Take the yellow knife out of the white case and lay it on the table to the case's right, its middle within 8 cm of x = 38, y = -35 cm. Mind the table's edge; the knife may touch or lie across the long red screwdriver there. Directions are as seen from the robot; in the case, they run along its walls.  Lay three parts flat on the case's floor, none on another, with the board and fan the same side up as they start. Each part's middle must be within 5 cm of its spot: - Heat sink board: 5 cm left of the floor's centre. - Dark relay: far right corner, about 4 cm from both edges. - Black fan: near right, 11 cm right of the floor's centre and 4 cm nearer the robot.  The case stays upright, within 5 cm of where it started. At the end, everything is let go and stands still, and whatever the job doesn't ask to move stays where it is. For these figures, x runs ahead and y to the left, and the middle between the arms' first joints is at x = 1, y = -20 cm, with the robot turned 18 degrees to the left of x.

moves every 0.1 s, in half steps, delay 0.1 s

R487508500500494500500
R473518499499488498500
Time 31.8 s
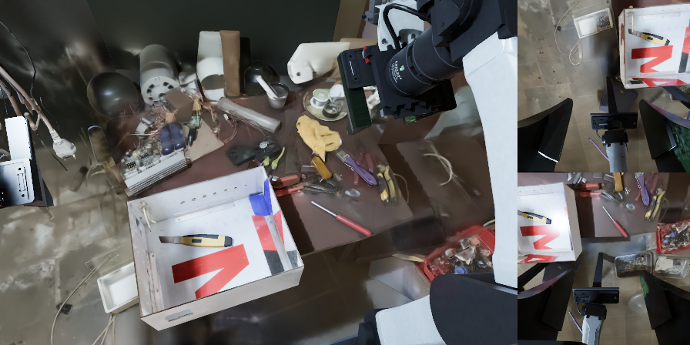C556 R543597343488586549597500524087 L417599309491589545597499522087

R448532498499476498500
R431538494501468497500
R438528495504472498500
R438522495508470498495
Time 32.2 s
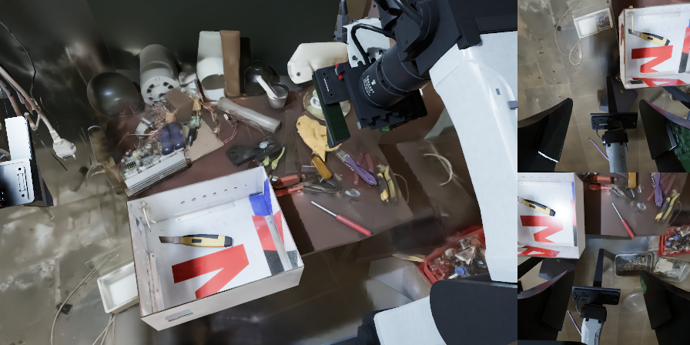C556 R535605343483589542594501535087 L417599309491589545597499522087

R437522496511470499495
R433526494508468498500
R432528496508466498500
R429528500509464500500
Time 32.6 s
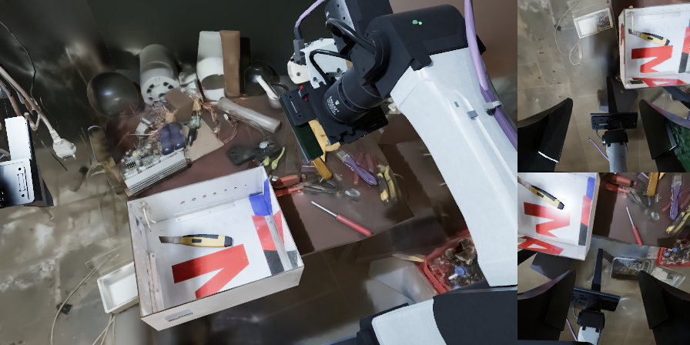C556 R524611341478590538587500550082 L417599309491589545597499522087

R432530501506466499500
R429534500504464500495
R423538500503464501495
R423546500500464500500
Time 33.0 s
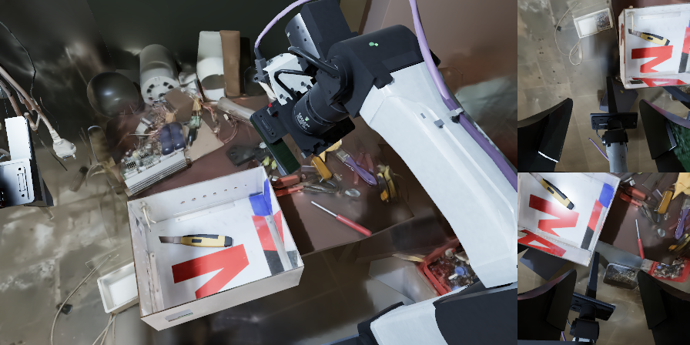C556 R514616341472589536577498564079 L417599309491589545597499522087

R420552499497462499500
R419552500497462499500
R422548499498462501500
R420548498498462501494
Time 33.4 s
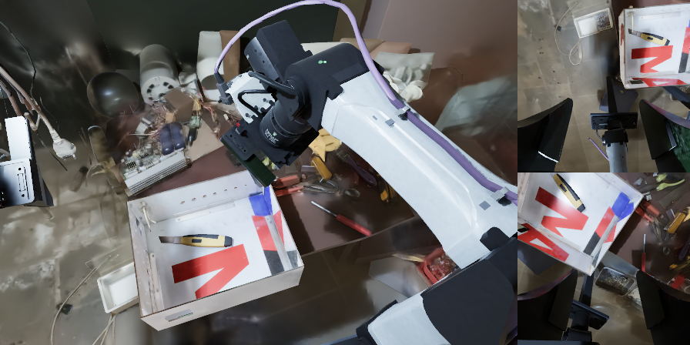C556 R504623340468590530566498575078 L417599309491589545597499522087

R419550496498462501494
R421548495498462501500
R421552492496460500500
R421554492496460500500
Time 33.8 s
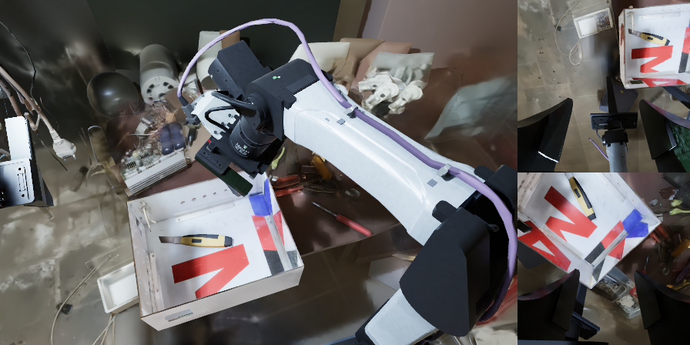C556 R490631340464591523549498587072 L417599309491589545597499522087

R421554492496462502500
R420554493499462503494
R421552495499462503494
R421554497499462503500
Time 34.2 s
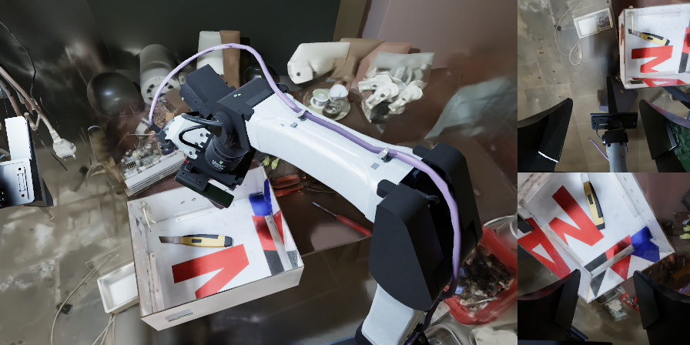C556 R480642339463592514533499594068 L417599309491589545597499522087

R440536499500472504500
R443536500501474506500
R441540501501474506500
R433558498498472505500
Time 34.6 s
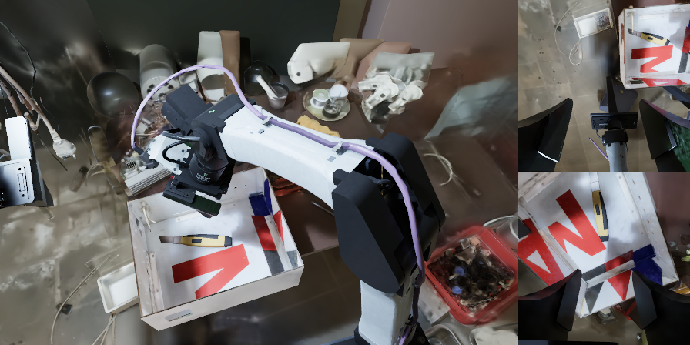C556 R473650338463592508520499598066 L417599309491589545597499522087

R445548495497476503500
R452552496498478505500
R455552499501480506500
R453568498499480507500
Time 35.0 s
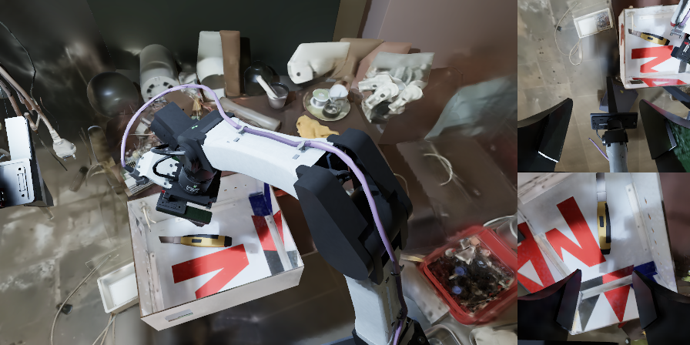C556 R467660338463593504511500599066 L417599309491589545597499522087

R465562490497484503500
R476564487496486502500
R484558485496490502500
R485560487495490503500
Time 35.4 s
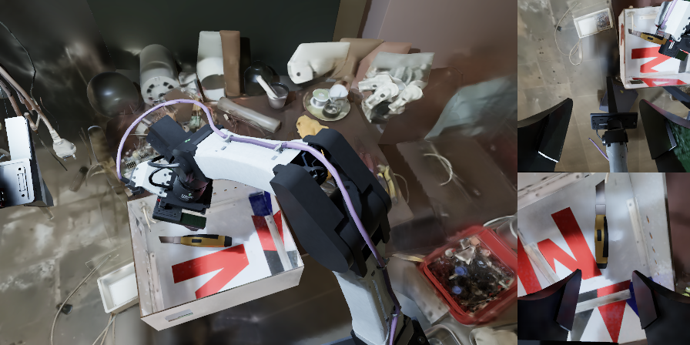C556 R462667339461592503505499600066 L417599309491589545597499522087

R489560485494492501500
R490554483493492499500
R491542485494492501500
R492536484494492501500
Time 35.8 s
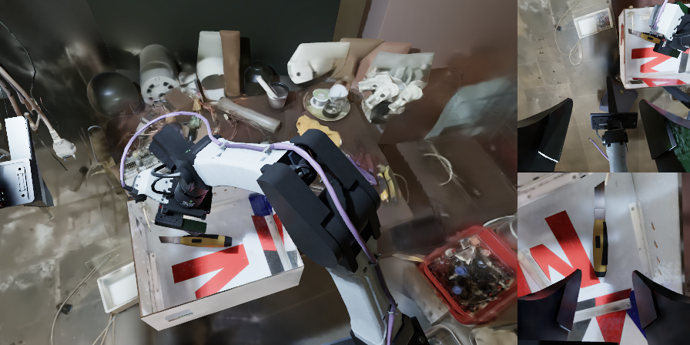C556 R461674340461592503504499600066 L417599309491589545597499522087

R494534483494494501500
R498536481493494499500
R500538480492494497500
R499540478492494497500
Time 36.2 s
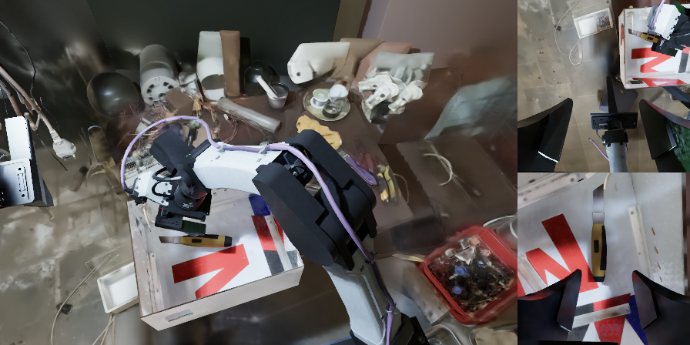C556 R460677340460591503503498600066 L417599309491589545597499522087

R499534478492494497500
R501528478492494497500
R500522480493494499500
R502520479493494499500
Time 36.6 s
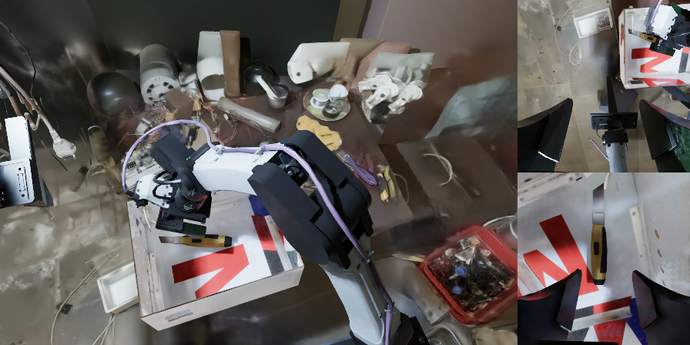C556 R460679340460592503503498600066 L417600309491589545597499522087

R502520479492494497500
R502518479492494497500
R502516481495496498500
R502510486
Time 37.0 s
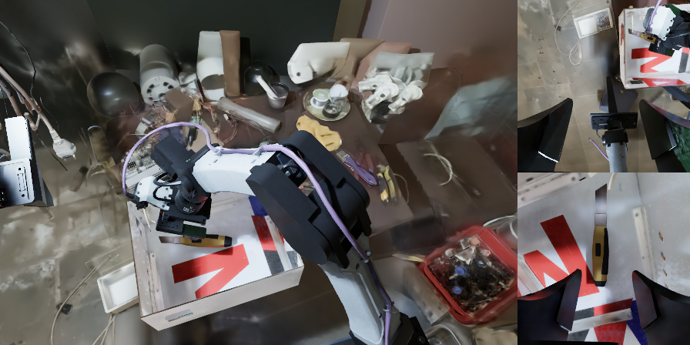C556 R460680339460592501502500600066 L417599309491589545597499522087

R502506490
hold
hold
hold
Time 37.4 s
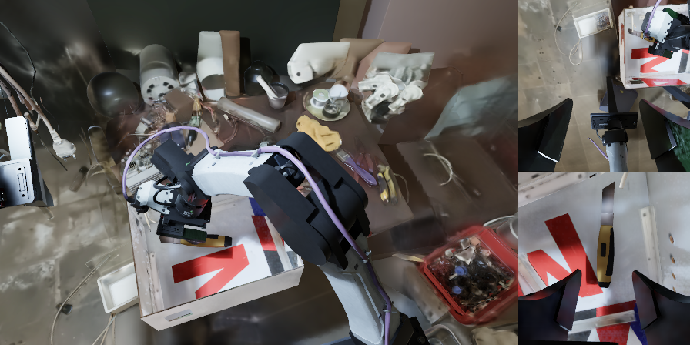C556 R460682337460592499501501600066 L417600309491589545597499522087

R504518498
R505538497
R507552497
R506554499
R502540504
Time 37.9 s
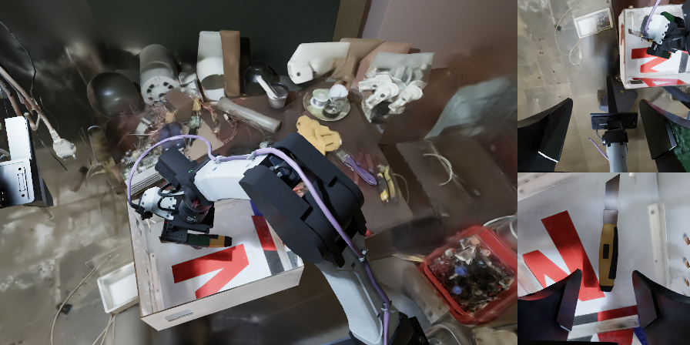C556 R462686336461592499501502600066 L417599309491589545597499522087

R496530506
R493522510
R495520509
R496520506
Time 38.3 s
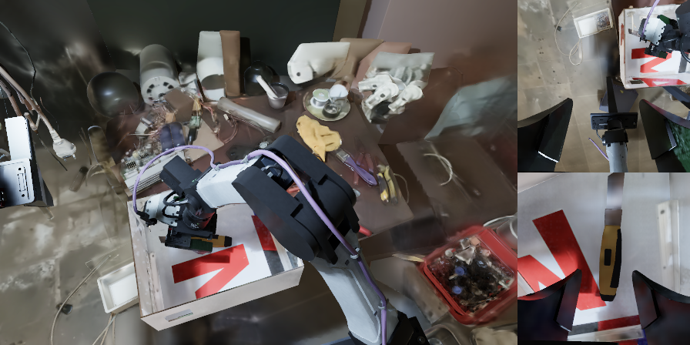C556 R462692335461592498501502600066 L417600309491589545597499522087

R496518506
R498518505
R500518504
R500518504
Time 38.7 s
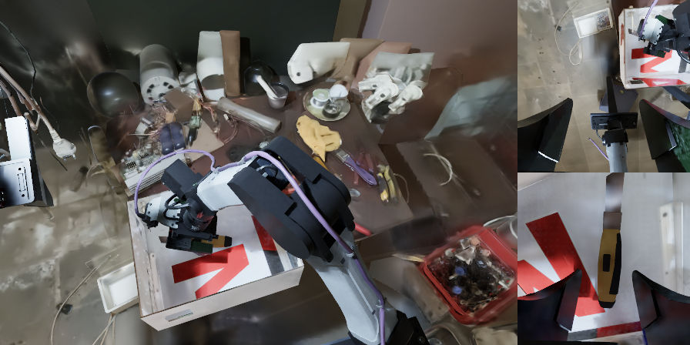C556 R462695336461592499501501600066 L417600309491589545597499522087

R500514504500502500494
R500508504500502500494
R500502504
R498500505
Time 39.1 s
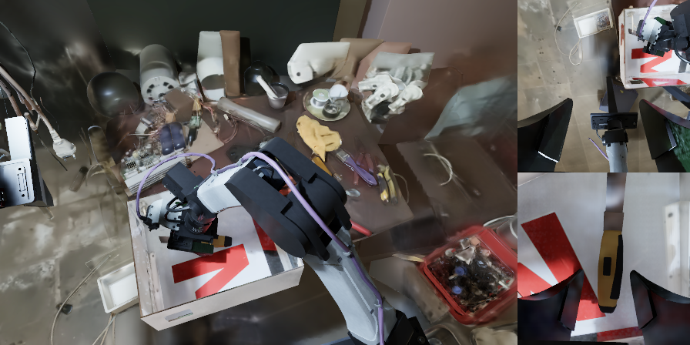C556 R462698336461592499501502600061 L417600309491589545597499522087

R498498505
R498498505
R498500505501502502460
R498500505501502502460
R500500504500502500460
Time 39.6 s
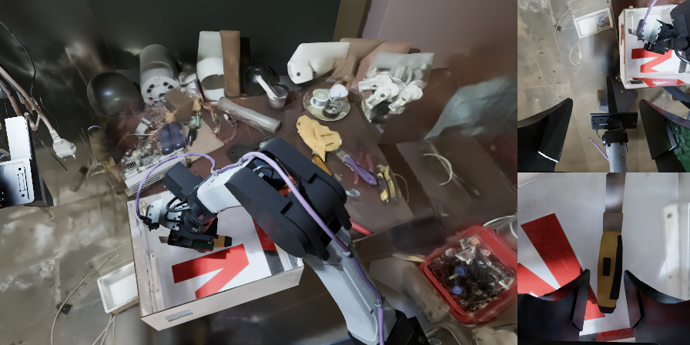C556 R462698336461592499501501600037 L417600309491589545597499522087

R501500502500500500471
R501500502500500500471
R501500502500500500471
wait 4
R501486502501500502490
R500472504503500503490
R512460503
R523448502
R542426500501500502490
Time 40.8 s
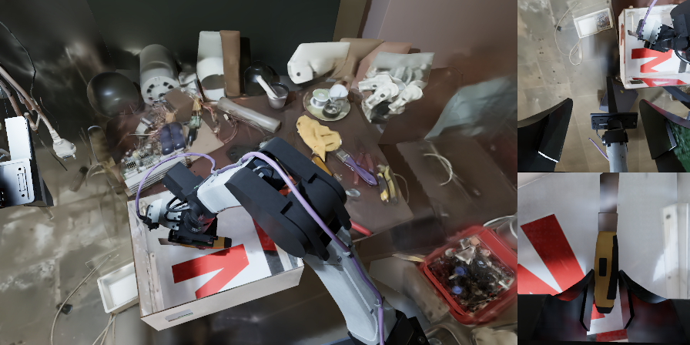C556 R462698336461592499501501600030 L417600309491589545597499522087

R554402502
R537408505
R528400503503498503490
R526398495
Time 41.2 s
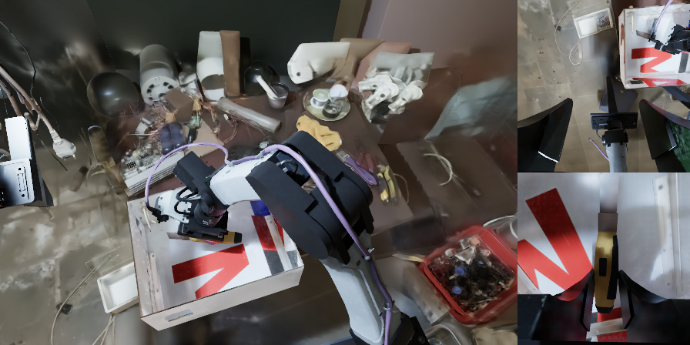C556 R469690337460592500502501600030 L417600309491589545597499522087

R534388488
R524400495
R519392502
R515386504
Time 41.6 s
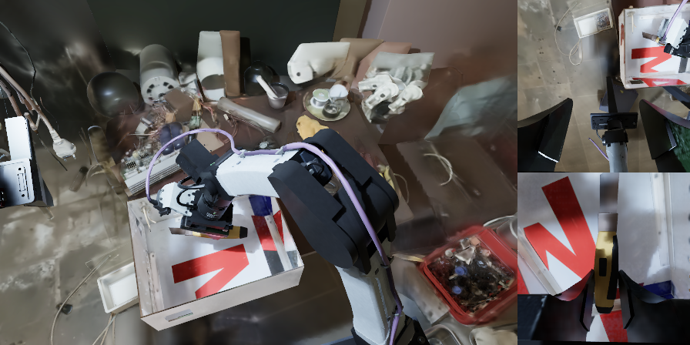C556 R472681335462593498502503600030 L417600309491589545597499522087

R517372503502500504490
R512386503505500506490
R530392504505508506490
R552400502503514503490
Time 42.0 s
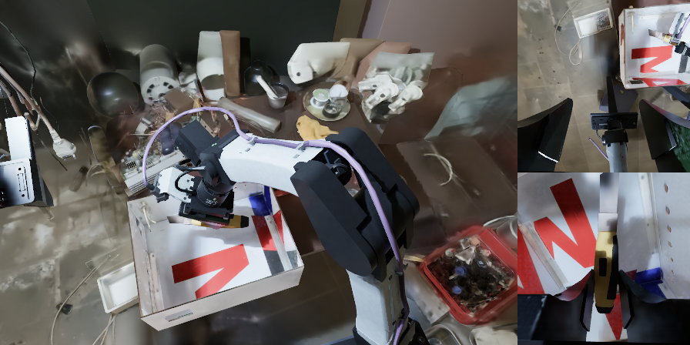C556 R474669337461592499503502600030 L417600309491589545597499522087

R569398506501520502490
R553414504503516503490
R561428503503520503490 L502508510500504500500
R572442502503526503490 L507516519500506500500
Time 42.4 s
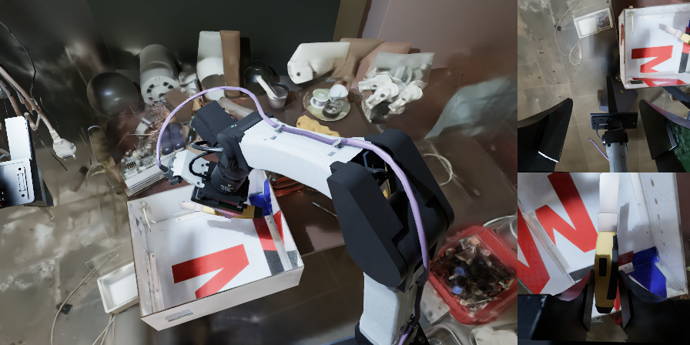C556 R481660339461592502510502599030 L417600309491589545597499522087

R589448503503532501490 L508522527500510500500
R604456505500538500490 L513534547501516502495
R602464506502540499490 L514546564501522502495
R597472504502538499490 L514552573499526503500
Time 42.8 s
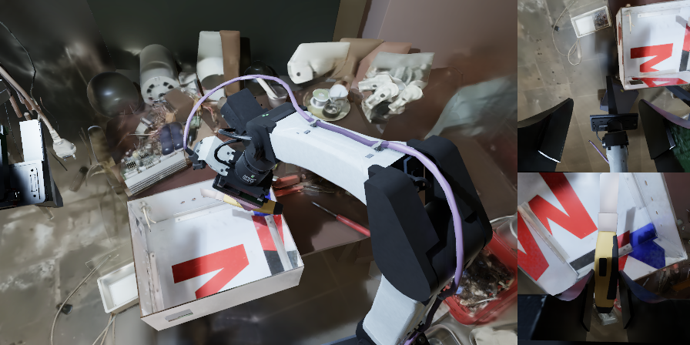C556 R492656341461592507523502597030 L419603311493590543598498520085

R596474502504536498490 L515554579502528504500
R593474505506536499490 L515552581503528503500
R594474507506536499490 L518552582503530503500
R568474504506528499490 L514536564505524502500
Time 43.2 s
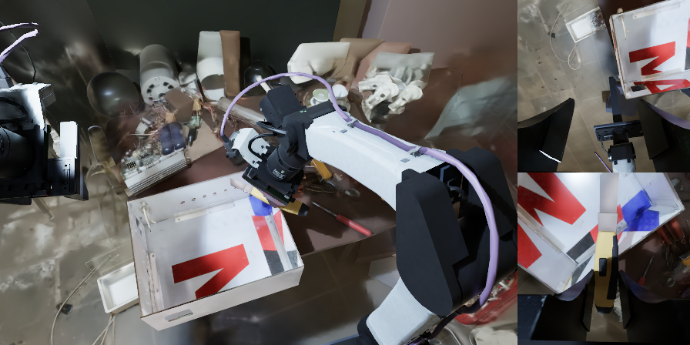C556 R506656343463592512541504591030 L421613320498591541600499508082

R567478506508528498490 L516538563504524500493
R573482506507528497490 L520542566504526500493
R587484508507534497490 L525552577504530498500
R569480510510528498490 L524544562504526498500
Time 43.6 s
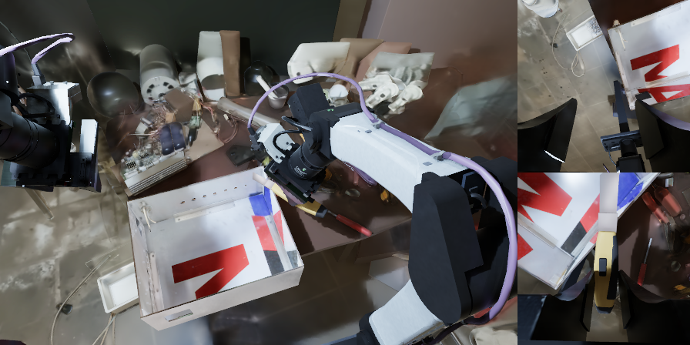C556 R517656345465592516553505585030 L422619329500591540600501498076

R563494508510526498490 L523544560503526497500
R564510510512526497490 L525544563504528498500
R574522512510530498490 L528552575503532497500
R560510514512524497490 L525538563503526497500
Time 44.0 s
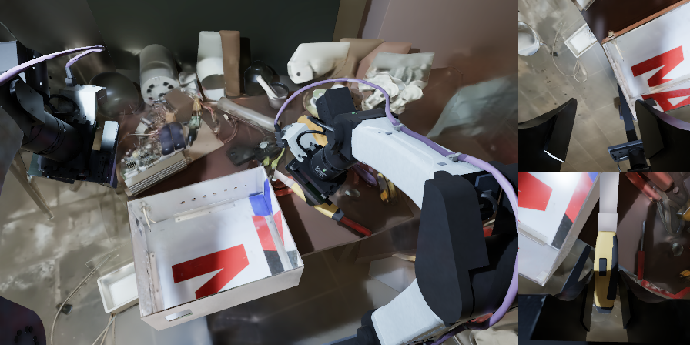C556 R527659346468593520564506577030 L425628337504592539599501488076

R539522517514516496490 L524532566505526497492
R527542516514512496490 L526526574508528498492
R530564513509512496490 L529532586508532498500
R526550514507512497490 L527528567507526497500
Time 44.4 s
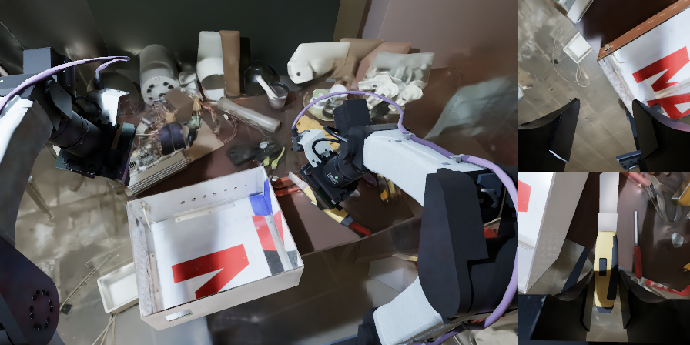C556 R534665347470592524571505570030 L427637345508593535597501477068

R519554518509510496490 L524534562505526496500
R512558516512506497490 L526534565505528496500
R510574513509506496490 L528542580507532497500
R510556511509506496490 L529536562505526496500
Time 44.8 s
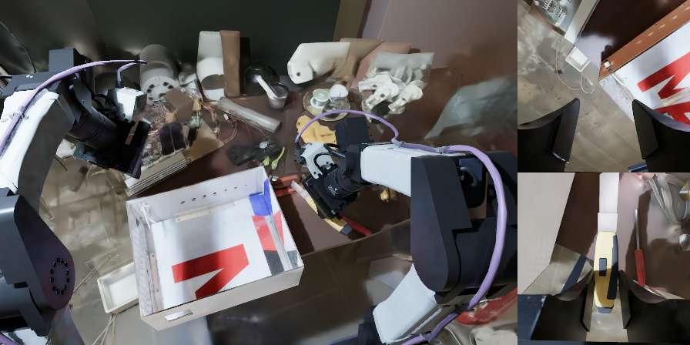C556 R536677346470592525573505568030 L429645355512594533594501466068

R510546517511506495490 L526542556505526496493
R508538523514506496490 L524542562506528495493
R509548520511506495490 L523550573509532496495
R510538511506504495490 L522542558506526495500
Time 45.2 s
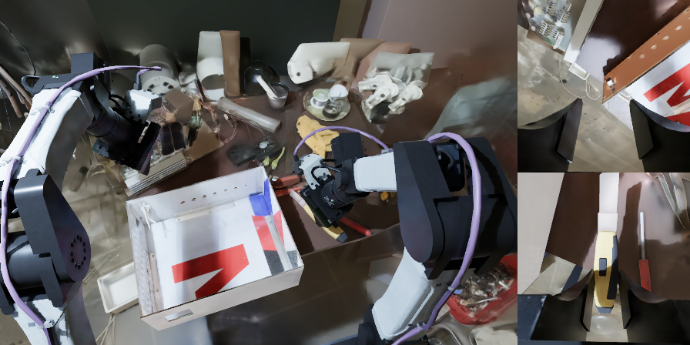C556 R536686346470592525573505568030 L431651362514594532590501457061

R511526510506504495490 L522548552506528495500
R510518513509504496490 L519550555510528493500
R511520510509504496490 L518558567513530494500
R511518504505504496490 L516548554511526495500
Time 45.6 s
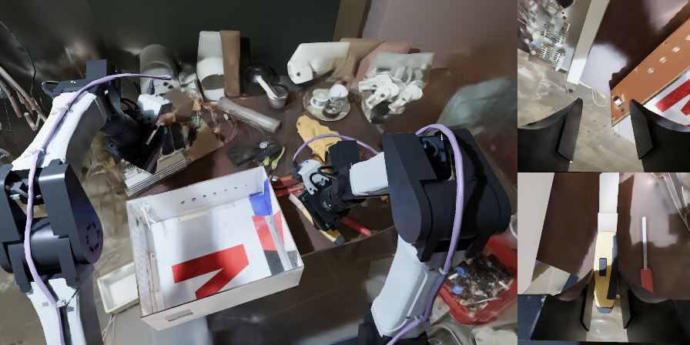C556 R536693347470592526573504568030 L432661370518593531585501447060

R511512504505504496490 L513546547511524495500
R510506507505504496490 L513538542513524494500
R511504504505504496490 L510534546515522493500
R511504499502504495490 L509536544512520492500
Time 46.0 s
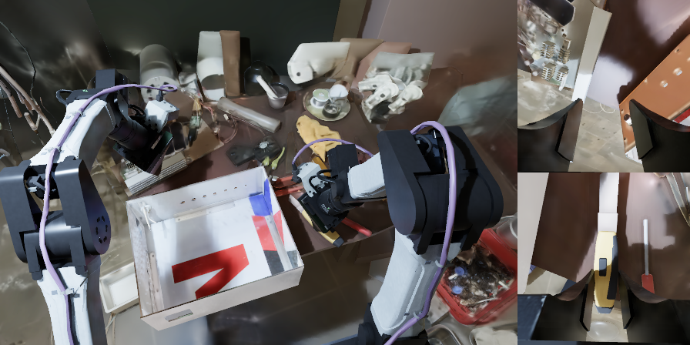C556 R536695348470591527573504568030 L432670375521592532580503440060

R511504499502504495490 L509532538510518493500
R513504499502504495490 L510524531510516493500
R510504498502504495490 L509518524508514494500
R511504499502504495490 L508516523508512494500
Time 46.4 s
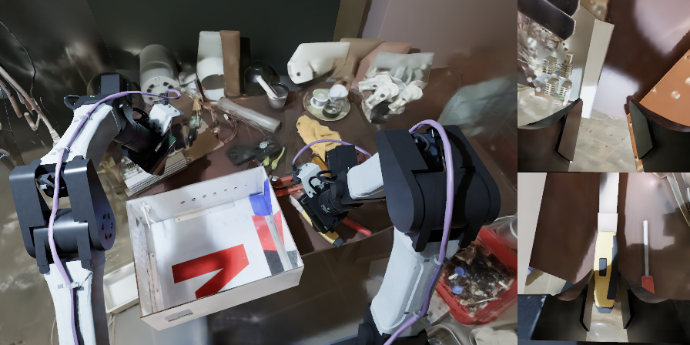C556 R536696348470591527573504568030 L432674379524591533576504435060

R512506497502504495490 L507520521507510492500
R512506497502504495490 L506524522506510493500
R512506497502504495490 L505524520506510493500
R512504497502504495490 L503522516506510493500
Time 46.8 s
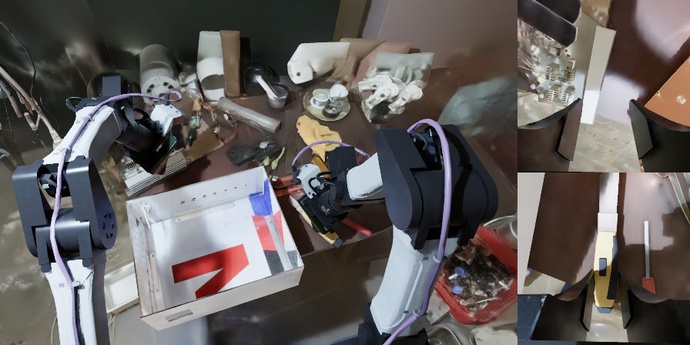C556 R536697348470591528573503568030 L433676380525591535574505433060

R511502499502504495490 L504512514506508493500
R512500497502504495490 L504508514504506494500
R512500497502504495490 L504508509502506495500
R512500497502504495490 L506508508501506493500
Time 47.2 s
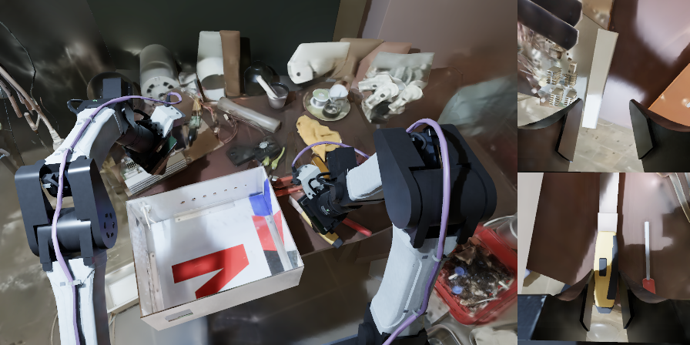C556 R536698348470591528573503568030 L432678382526590535573506432060

R512498497502504495490 L505508506501504493500
R511498499500504496490 L506508504501504493500
R508496503 L503504501
R506494504
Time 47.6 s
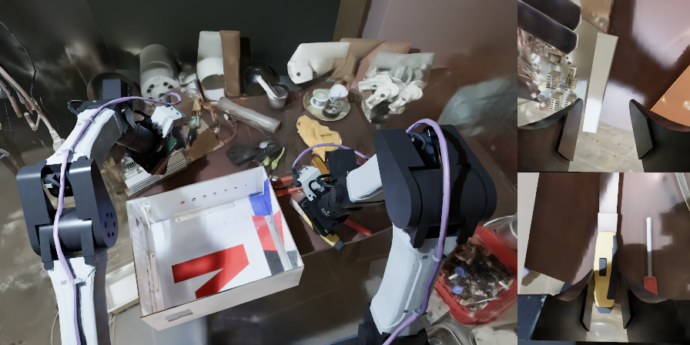C556 R537698347471592527573503568030 L433678382528589535572505431060

R504494505
R502494504
R500494504
R499494503
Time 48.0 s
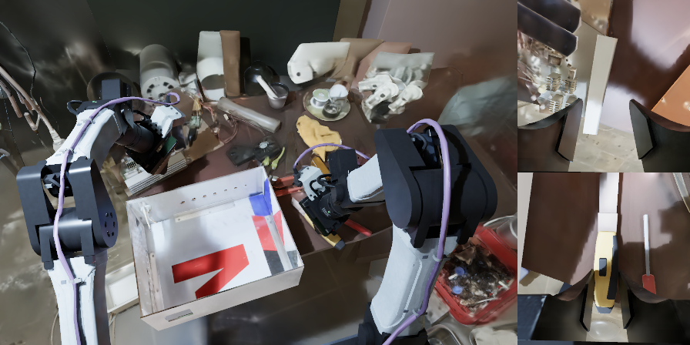C556 R538698347473592528574502567030 L433679383530589536571504430060

R497494503
R497494503
R499494503
R499494503
R499494503
R499496503
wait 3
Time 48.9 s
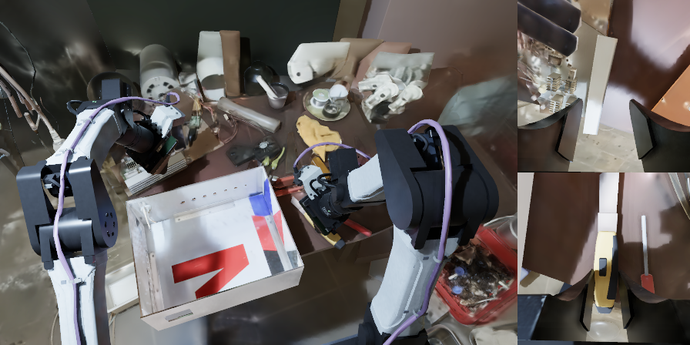C556 R538698348473592528574502567030 L433679383530589536571504430060

R498500501500500500521
R498500501500500500521
R498500501500500500519
hold
hold
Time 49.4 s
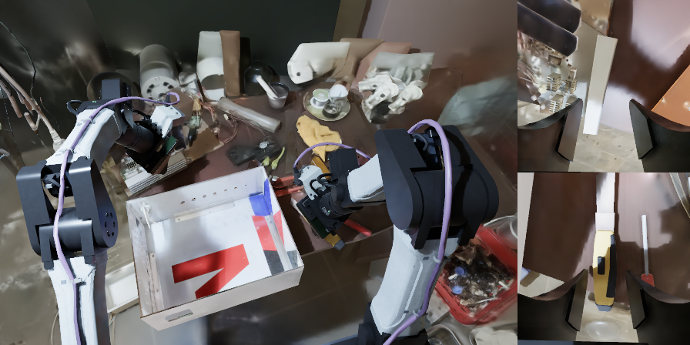C556 R538698347473592528574502567050 L433679383530589536571504430060

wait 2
R500486509506500499500 L503500507503506497500
R499470518511500499500 L507500515506512493500
R500444513507500501500 L513500523511518486500
R503426501 L515502524514524483500
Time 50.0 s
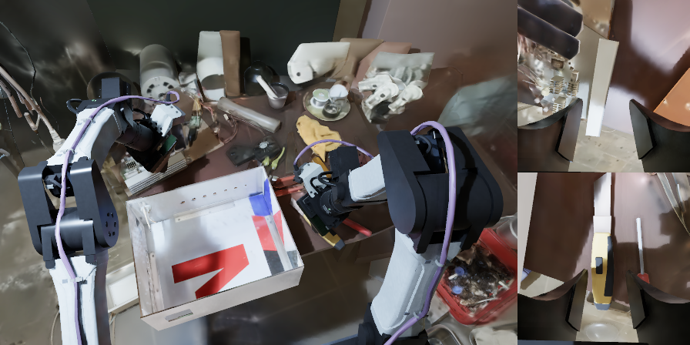C556 R537695349472591531575500567050 L433678385531588537570505428060

R493426514498510501505 L515506517512522483500
R484432527496520502505 L515506513509518487500
R485452529492522502500 L515506508506514489500
R477476537495528503509 L514506507505510491500
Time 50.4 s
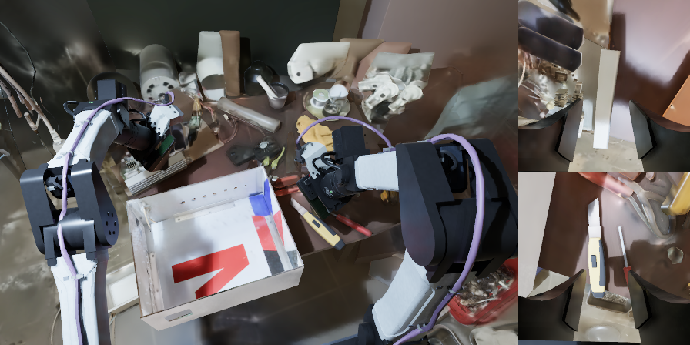C556 R536682355472589537578498563054 L434680387540584538564505423060

R474490549497534503509 L511508504504508494500
R477502550499534503505 L508510498502506495500
R476514562501536502508 L506518499
R476524568501540502508 L504526500
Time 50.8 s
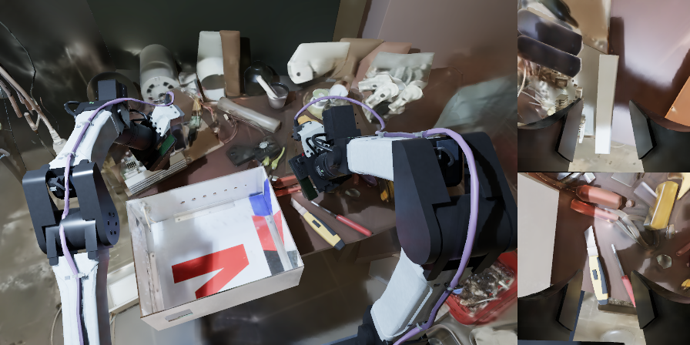C556 R532676363476587542586499551064 L435680388542582538562505421060

R478522567503536501505 L504530500
R474518578507538501508 L503538501
R473516585510540502508 L503540503
R472520583510538502505 L502540504
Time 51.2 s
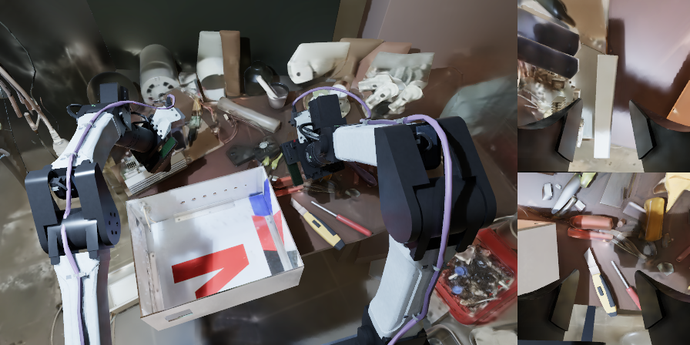C556 R529676371481587546593500538074 L435682388543583537561504421060

R471524584510538502508 L502544504
R469526585509540500508 L502546504
R469528581509538500505 L502544504
R466530580506538499500 L503542501
